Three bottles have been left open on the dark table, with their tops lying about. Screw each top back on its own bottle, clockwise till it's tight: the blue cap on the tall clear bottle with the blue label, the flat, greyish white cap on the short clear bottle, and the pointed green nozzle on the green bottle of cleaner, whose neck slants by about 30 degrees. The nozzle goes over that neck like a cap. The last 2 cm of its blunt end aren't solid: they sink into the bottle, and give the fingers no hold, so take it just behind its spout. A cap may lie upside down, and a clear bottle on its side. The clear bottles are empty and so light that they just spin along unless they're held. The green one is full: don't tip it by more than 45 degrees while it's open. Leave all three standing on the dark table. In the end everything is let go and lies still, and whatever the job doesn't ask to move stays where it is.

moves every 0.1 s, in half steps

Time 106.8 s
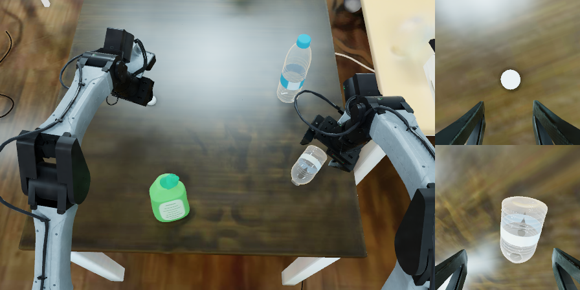C564 R559700344473596513580529447084 L448707390515592537594498465049

R533474474496520480500
R523468489505512487500
R520466498509508491500
R516464498509506493500
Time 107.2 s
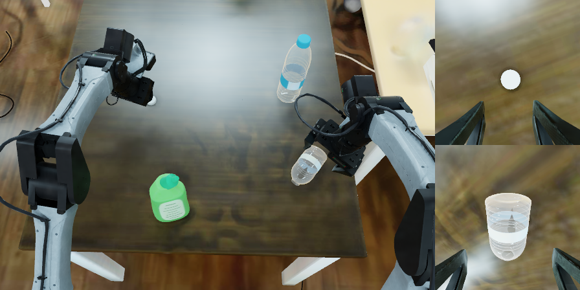C564 R560701342478597510578524443084 L448707390515592537594498465049

R514464500511504493500
R514464500511504493500
R514464502511504493500
R514464502511504495500
R512464503511504495500
R512464503513504494500
R512464503513504494500
R512464503513504494500
R513464505511504495500
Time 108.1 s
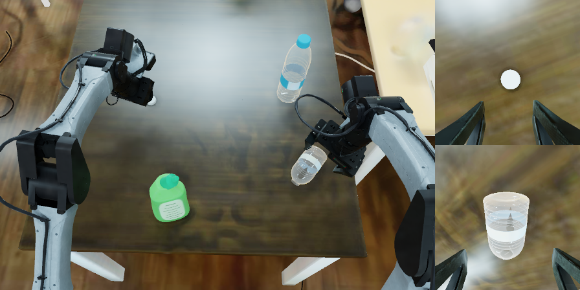C564 R561701342478597510578523442084 L448707390515592537594498465049

R513466505511504495500
R511468505511504495500
R510474503510502495500
R510476503510502495500
